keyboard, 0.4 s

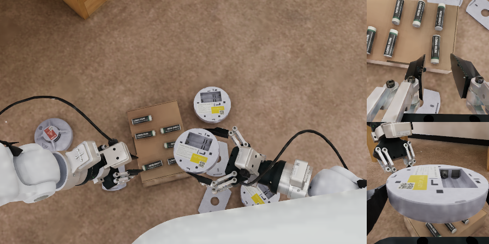R 22 968 240, -92 18 35, 35 0 94, 97. L -106 1063 230, 54 82 20, 35 0 -94, 32. Camera 1192, 0 95 30, 100 0 0

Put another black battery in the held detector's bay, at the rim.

R> d3 x41 L> d2 f12 w2 e2 x1
